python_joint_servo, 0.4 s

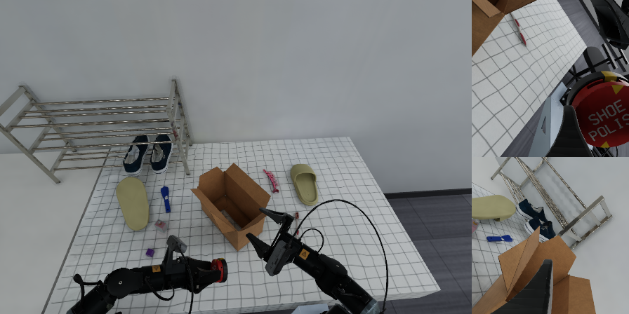R joints 31 48 -30 -55 -19 6, 218 -86 319, 66 75 -4, 52 -42 74, 83. L joints -41 48 -37 -60 41 19, 114 44 271, 20 -89 -42, -57 -45 69, 56. Camera -73 -9 926, 67 -3 -74, -4 -100 1
right.servo_j([0.547, 0.839, -0.520, -0.955, -0.333, 0.100])
right.gripper.move(0.083)
left.servo_j([-0.714, 0.831, -0.649, -1.047, 0.708, 0.335])
left.gripper.move(0.056)

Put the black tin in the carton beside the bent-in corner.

right.servo_j([0.489, 0.856, -0.513, -1.200, -0.670, 0.134])
right.gripper.move(0.085)
left.servo_j([-0.829, 0.810, -0.661, -1.276, 0.480, 0.549])
left.gripper.move(0.015)
